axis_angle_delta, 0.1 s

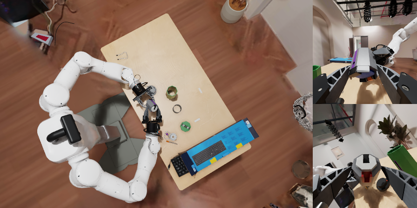R 428 -14 152, 44 87 20, 77 -26 -58, 77. L 430 9 143, 21 -97 10, -98 -21 0, 60. Camera 388 -162 1407, 6 12 -99, 90 -43 0

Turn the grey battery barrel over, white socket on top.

right position: 0.3 0.6 0.2; rotation: 0.53 -0.62 0.58 0.3; gripper: 7.6
left position: 0.0 0.0 0.0; gripper: 4.6
